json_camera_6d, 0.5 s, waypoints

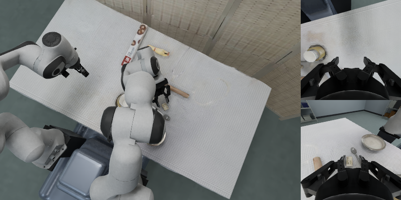R 69 14 1232, 32 83 46, -89 42 -15, 46. L -367 -158 1131, 0 21 98, -77 -62 14, 85. Camera 1271, 0 -23 -97
{"right": {"position": [0.069, 0.014, 1.232], "rotation": [0.317, 0.361, -0.877, -0.894, 0.424, -0.148], "gripper": 0.046}, "left": {"position": [-0.367, -0.158, 1.131], "rotation": [-0.639, 0.752, -0.163, -0.769, -0.623, 0.140], "gripper": 0.085}}

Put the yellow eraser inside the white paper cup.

{"right": {"position": [0.075, 0.006, 1.233], "rotation": [0.286, 0.347, -0.893, -0.887, 0.450, -0.109], "gripper": 0.046}, "left": {"position": [-0.382, -0.162, 1.128], "rotation": [-0.645, 0.743, -0.181, -0.764, -0.627, 0.150], "gripper": 0.085}}
